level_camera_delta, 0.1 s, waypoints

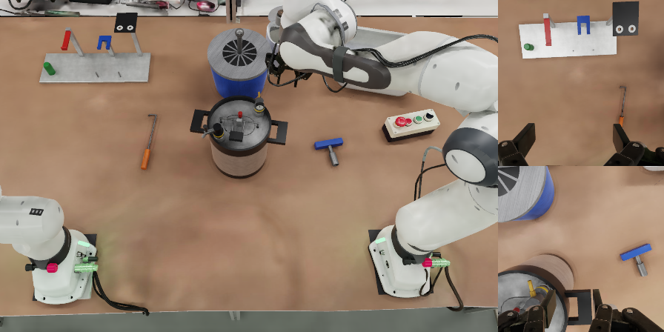R 127 921 702, -1 100 0, 99 1 -16, 46. L -549 774 844, 5 100 -3, 100 -5 -2, 88. Camera 1250, 2 91 42, 100 -2 0

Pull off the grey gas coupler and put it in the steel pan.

R454519487503497502501
